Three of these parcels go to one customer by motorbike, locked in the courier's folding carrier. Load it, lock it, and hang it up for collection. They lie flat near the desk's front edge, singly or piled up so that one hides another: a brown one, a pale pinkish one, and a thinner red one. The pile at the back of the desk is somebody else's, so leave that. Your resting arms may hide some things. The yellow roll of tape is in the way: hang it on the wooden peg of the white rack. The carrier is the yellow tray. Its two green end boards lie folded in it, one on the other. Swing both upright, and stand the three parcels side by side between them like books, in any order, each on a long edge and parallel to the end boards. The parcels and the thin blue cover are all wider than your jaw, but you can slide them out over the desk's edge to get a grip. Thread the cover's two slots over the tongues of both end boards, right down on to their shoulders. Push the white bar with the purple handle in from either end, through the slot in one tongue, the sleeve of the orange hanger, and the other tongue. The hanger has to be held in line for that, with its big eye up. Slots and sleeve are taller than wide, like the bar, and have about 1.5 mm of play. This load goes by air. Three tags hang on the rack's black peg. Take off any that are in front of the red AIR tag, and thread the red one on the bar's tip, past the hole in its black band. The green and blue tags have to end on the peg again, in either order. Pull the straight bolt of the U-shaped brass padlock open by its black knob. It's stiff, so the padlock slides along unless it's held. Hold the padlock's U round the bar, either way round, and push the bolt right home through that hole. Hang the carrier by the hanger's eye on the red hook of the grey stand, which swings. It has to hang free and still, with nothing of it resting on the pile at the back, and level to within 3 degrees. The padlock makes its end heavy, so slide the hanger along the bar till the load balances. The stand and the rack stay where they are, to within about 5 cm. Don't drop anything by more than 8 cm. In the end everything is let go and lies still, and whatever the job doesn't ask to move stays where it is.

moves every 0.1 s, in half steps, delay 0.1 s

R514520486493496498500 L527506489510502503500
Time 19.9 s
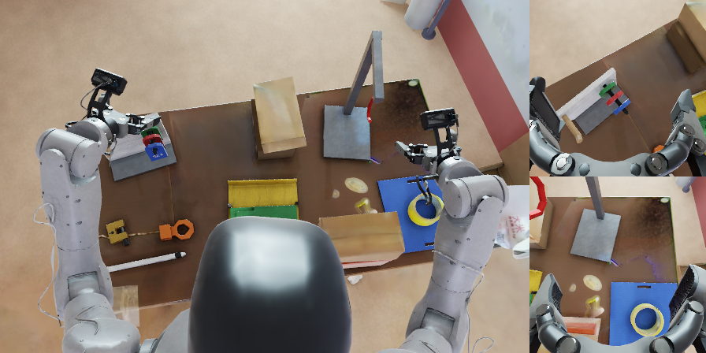C569 R597729365487558580599499517121e599740252 L423726376525559577595501469121e406736265

R530538474483492495500 L554512478519506505500
R542548466479492493500e555470469 L570524470521508507500e503530436
R531530478488496494500e558466470 L548520477512506506500e492514455
R536534474485496491500 L547520476512506506500
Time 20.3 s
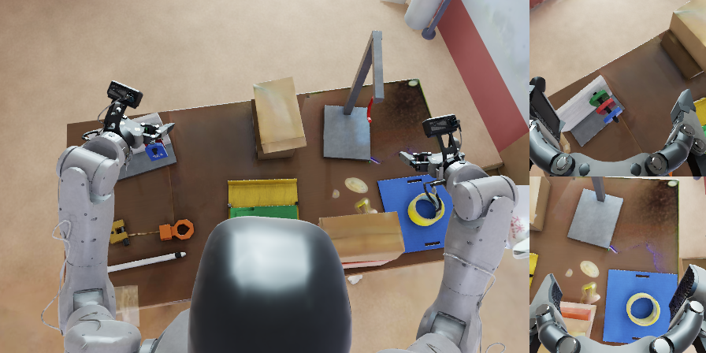C569 R603736360484566573597498523121e606736248 L433729372526549583593509466121e408741256

R536544469482492494500 L554514475519506505500
R542548466479490493500e546462474 L571524467519510505500
R531532478486494496500e547458476 L548518477511506504500
R537534476485496491500 L550518476510508503500
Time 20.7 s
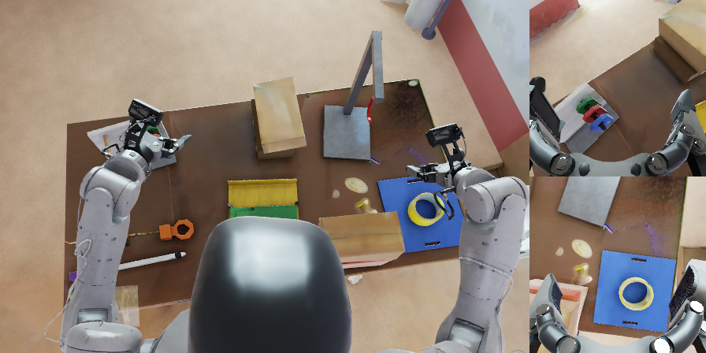C569 R607743355482574565596498529121e612731244 L443730369527540588592517464121e409744248

R535544470481494492500 L559512474517510502500
R537550466479492493500e534460485 L570522465517512502500
R527530479486494496500e536454484 L547518476511508501500
R534532475484496492500 L547518476510508500500
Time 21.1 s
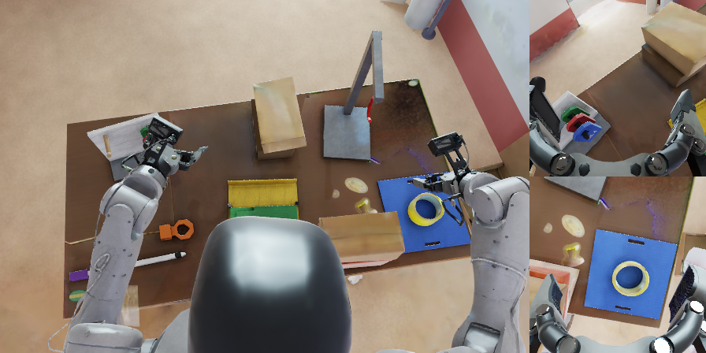C569 R614752350482582554594498534121e619724241 L454733363533529590589523460121e412746239

R533540474482494494500 L556514471516510500500
R533550471479494493500e517470499 L568522464517514499500
R522532483488496494500e520466497 L547518476509510498500
R524532481487498493500 L546518474509510498500
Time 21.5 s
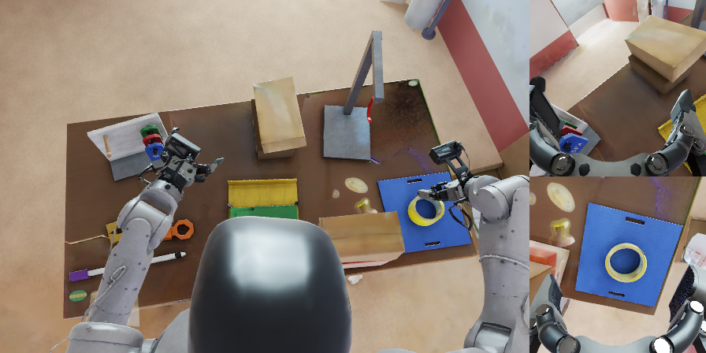C569 R618760345483588544592499538121e621720241 L464735359539519590586527457121e413747233

R524542479481496492500 L556514471516512498500
R523550477478496492500 L565526463513514497500
R511532489486498496500e507480509 L543520476506510498500
R507536489488498494500e509478511 L543518476508510497500
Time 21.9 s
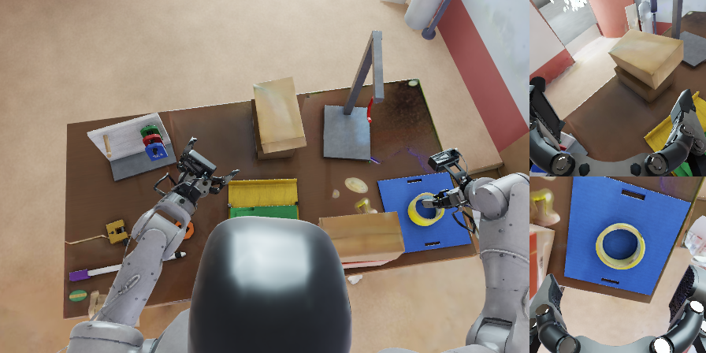C569 R622768341487594532591499541121e622718244 L475737353546510588583530453121e414747228

R519546482483500491500 L556516471513514497500
R516556482478500492500 L567526462512516496500
R504538492486498496500 L543518476508510497500
R497542500493498498500e497494515 L544518475508512497500
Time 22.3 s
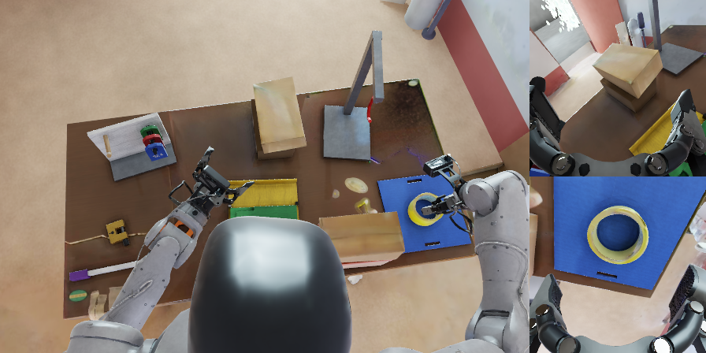C569 R625777338492597521591499541121e621717247 L485740348554501584579533448121e414747226

R501554502493500498500e496496518 L556514471513514497500
R506566495491500495500 L564522465513516497500
R500542500495500497500 L543516476508512497500
R493518501 L544514478509512495500
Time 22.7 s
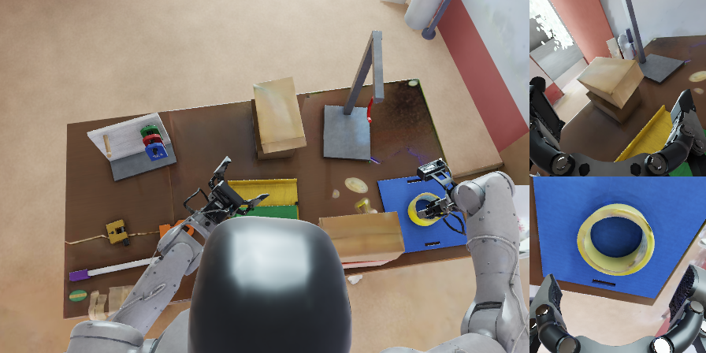C569 R626788338494599516591499542121e620717250 L496742342562492578575536444121e415748225

R497502502 L556510471513514494500
Re507486502 L562518469512516496500
Re507484502 L544512478509512498500
R507498499 L535510483509508498500
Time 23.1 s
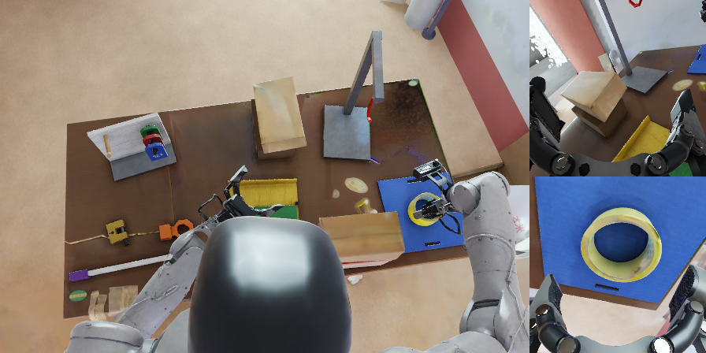C569 R625789338493599515591500542121e620717251 L506745337569484570570538440121e417748227

R506498501 L535506483509508498500
L533510484506508498500
L527506489506508498500
L521506491504506499500
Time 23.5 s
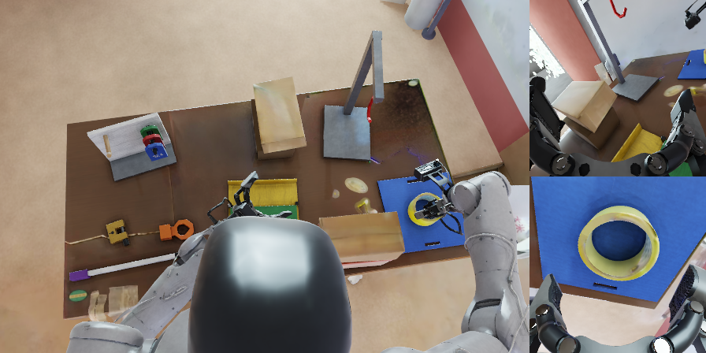C569 R625789338494599515591499542121e620715252 L513746333573478565567541438121e419749229

Re507484502 L517504492504504499500
Re508484501 L515502493
R506498498 L513502494503504498500
L513502494504504499500
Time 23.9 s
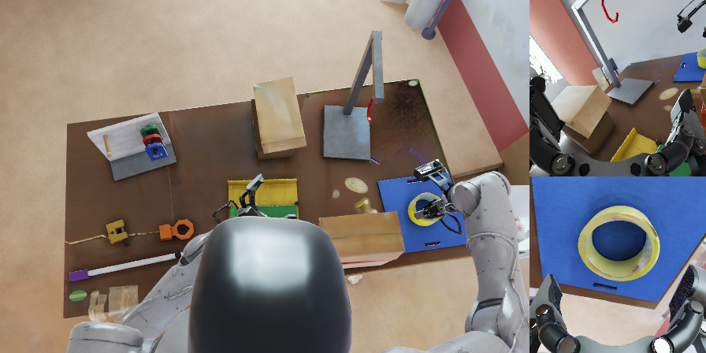C569 R625789338494599515591499542121e621714252 L516747331574476562566542437121e420750230

L513504494503504500500
L511502494
L504502499
hold
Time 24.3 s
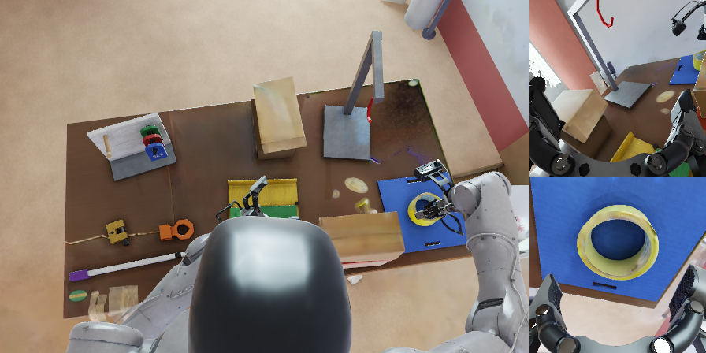C569 R625789338494599515591499542121e621714252 L518748330576475560565542436121e421750231

hold
hold
R497518505
R495534509
R492538509
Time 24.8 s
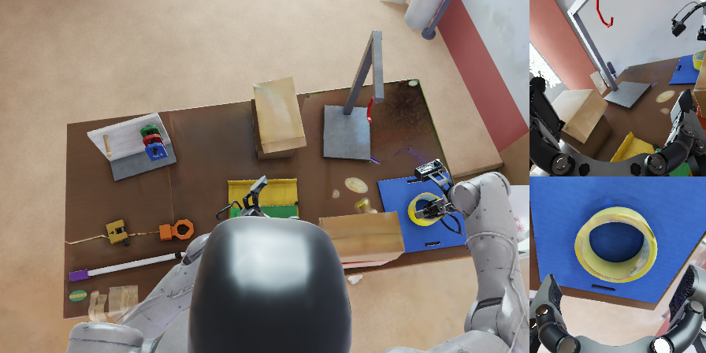C569 R626791339494599516591499542121e620714252 L518748331576475560565542437121e421750231

R492526506
R494520505
R495520504
R497520502
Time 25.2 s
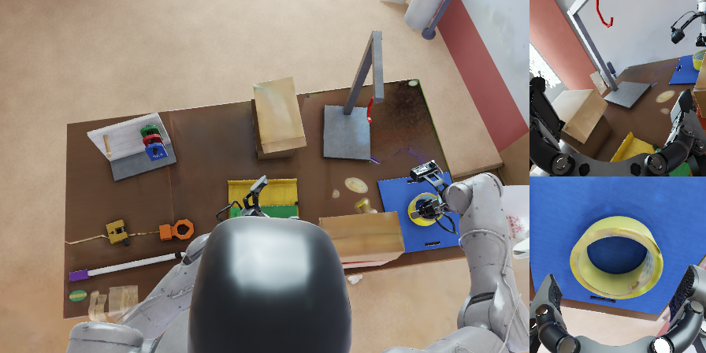C569 R625796340494599516591499542121e618716255 L518748331576475560565542437121e421750231

R496518501
R496516501
R496516501
R497518500
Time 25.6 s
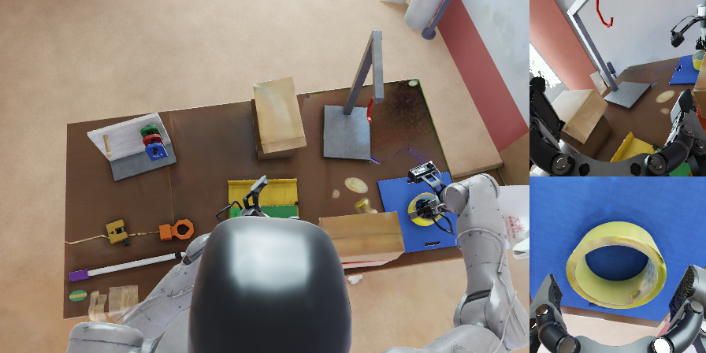C569 R625799341494599516591499542121e617718256 L518748331576475560565542437121e421750231

R497512500
R497506500
R497504500
hold
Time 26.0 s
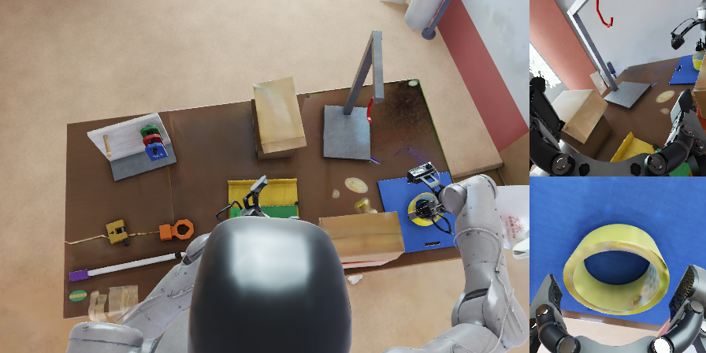C569 R624800341494599516591499542121e616718256 L518748331576475560565542437121e421750231

hold
R497502500500500500460
R497502500500500500460
R499502498500498500460
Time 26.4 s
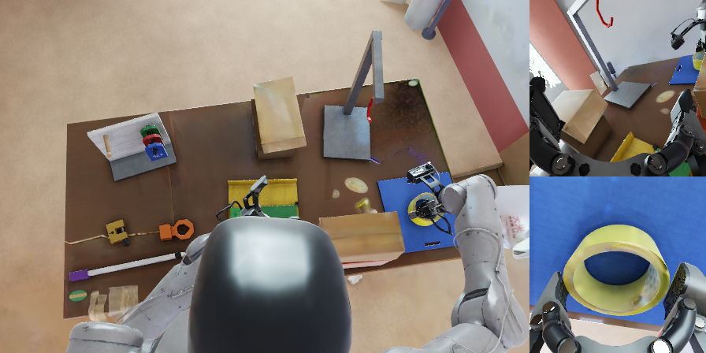C569 R624801341494599516591499542106e616718256 L518748331576475560565542437121e421750231

R499502498500498500460
R499502498498500501460
R500502497498500501460
hold
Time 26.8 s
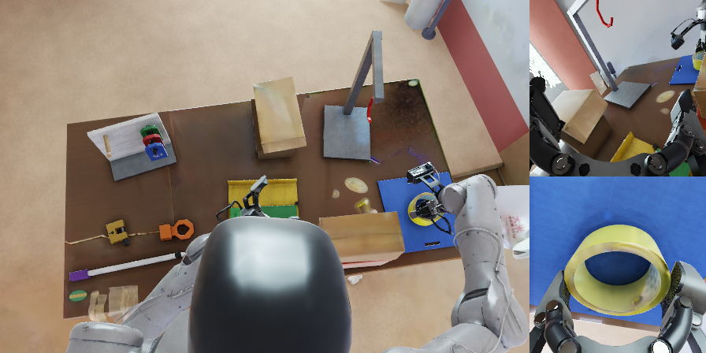C569 R624800341494599516591499542102e616718256 L518748331576475560565542437121e421750231

hold
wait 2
R497454500
R496408501
R476384519510492510490
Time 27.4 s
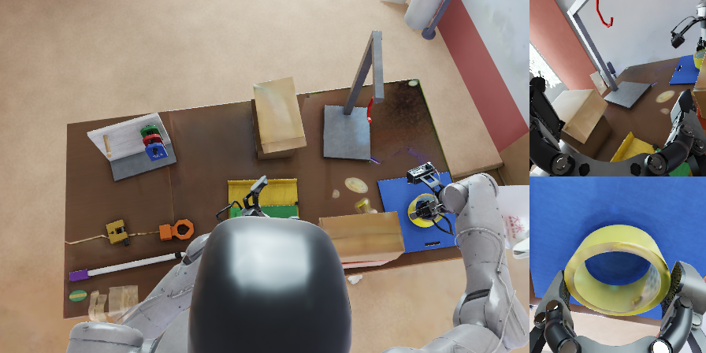C569 R623796340493599513591501542102e618717256 L518748331576475560565542437121e421750231

R456390522514484517490
R439404523513480523490
R429410526514480527490
R419420523513480526490
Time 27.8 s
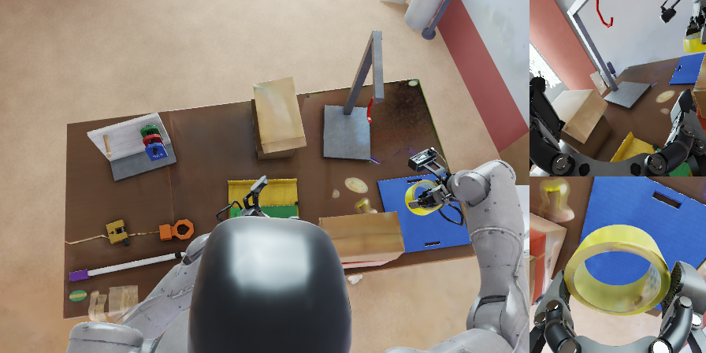C569 R612776343477595519584510553102e621712253 L518748331576475560565542437121e421750231

R414426520510480525490e506476511
R419444513506484521490e504476512
R435460508503490513490
R435466505502490512490
